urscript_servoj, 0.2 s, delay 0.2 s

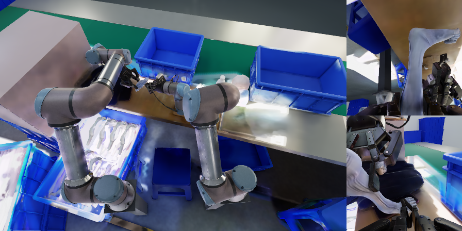R joints 103 -51 106 -204 -54 164, 644 142 157, 55 73 -42, 79 -61 -4, 12. L joints 85 -55 69 -70 -137 -220, 598 193 212, -45 -70 -56, 80 -59 10, 36. Camera -180 22 1066, 53 -3 -85, -7 -100 -1
servoj([1.8025, -0.8965, 1.8477, -3.5658, -0.9502, 2.8706]) # right
rq_move(220) # right
servoj([1.4879, -0.9578, 1.2074, -1.2290, -2.3893, -3.8330]) # left
rq_move(149) # left

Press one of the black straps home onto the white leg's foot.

servoj([1.8061, -0.8919, 1.8450, -3.5678, -0.9530, 2.8741]) # right
rq_move(248) # right
rq_move(197) # left
